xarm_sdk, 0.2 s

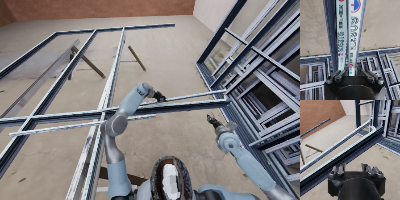R 495 -379 910, 89 -11 -45, -32 -86 -41, 49. L 706 -64 888, 31 -67 -67, 95 18 26, 21. Camera -65 56 1669, 70 2 -71, 0 -100 -2
right.set_servo_cartesian([495.4, -379.2, 910.1, -137.9, -52.6, -56.0])
right.set_gripper_position(403)
left.set_servo_cartesian([706.4, -63.8, 887.8, 158.8, 43.9, 85.6])
left.set_gripper_position(170)

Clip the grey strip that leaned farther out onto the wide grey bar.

right.set_servo_cartesian([495.4, -379.0, 910.3, -138.0, -52.7, -55.8])
right.set_gripper_position(414)
left.set_servo_cartesian([711.5, -69.5, 890.9, 157.4, 44.3, 83.1])
left.set_gripper_position(0)
